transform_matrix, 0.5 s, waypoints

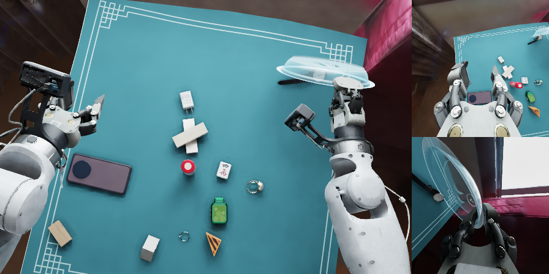R 601 -261 195, 98 14 -16, 18 -14 97, 9. L 452 244 291, 80 -12 -58, -14 -99 0, 48. Camera 305 -8 948, 16 3 -99, 17 -99 0
right matrix: -0.118 0.180 0.977 0.601 0.980 -0.138 0.144 -0.261 0.161 0.974 -0.161 0.195; gripper: 0.009
left matrix: 0.579 -0.143 0.803 0.452 -0.084 -0.990 -0.116 0.244 0.811 -0.001 -0.585 0.291; gripper: 0.048

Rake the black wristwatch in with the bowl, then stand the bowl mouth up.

right matrix: -0.143 0.200 0.969 0.517 0.969 -0.169 0.178 -0.276 0.199 0.965 -0.170 0.188; gripper: 0.000
left matrix: 0.578 -0.144 0.803 0.452 -0.084 -0.990 -0.116 0.244 0.811 0.000 -0.585 0.291
